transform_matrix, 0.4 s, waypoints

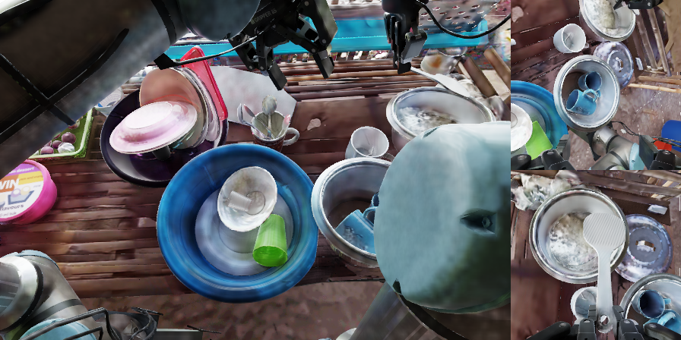R 565 -262 308, -25 -27 -93, -95 -14 29, 20. L 390 -52 437, -29 -54 -79, -25 -76 60, 75. Camera 66 -17 768, 46 6 -89, 8 -100 -3
right matrix: 0.213 -0.945 -0.248 0.565 -0.951 -0.142 -0.275 -0.262 0.224 0.295 -0.929 0.308; gripper: 0.020
left matrix: 0.924 -0.250 -0.288 0.390 -0.372 -0.756 -0.538 -0.052 -0.083 0.605 -0.792 0.437; gripper: 0.075

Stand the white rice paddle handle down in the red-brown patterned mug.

right matrix: -0.122 -0.892 -0.436 0.498 -0.988 0.152 -0.033 -0.251 0.096 0.426 -0.899 0.277; gripper: 0.000
